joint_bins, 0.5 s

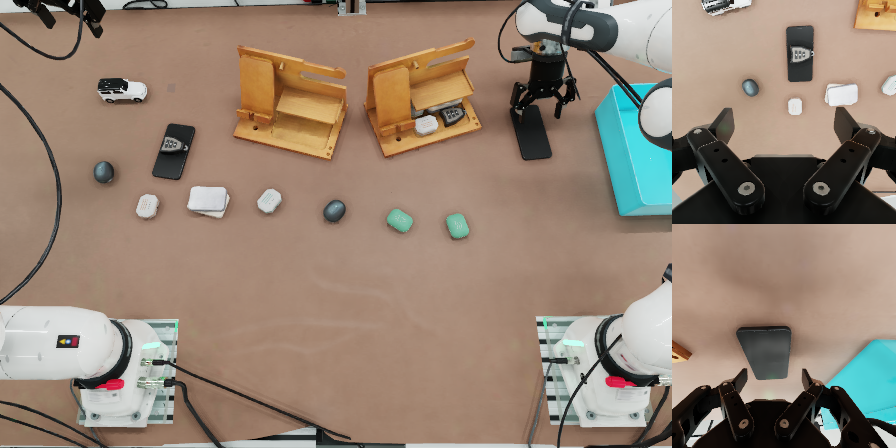R joints -3 53 12 -73 -11 90 7, 565 -478 39, -57 -9 -82, 8 -100 6, 88. L joints 0 -2 -2 -101 3 96 10, 541 508 419, -4 6 -100, -23 -97 -5, 88. Camera -48 26 1045, 32 2 -95, -1 -100 -3

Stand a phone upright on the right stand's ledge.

131 128 124 128 131 128 126 255 128 128 128 128 128 128 128 254
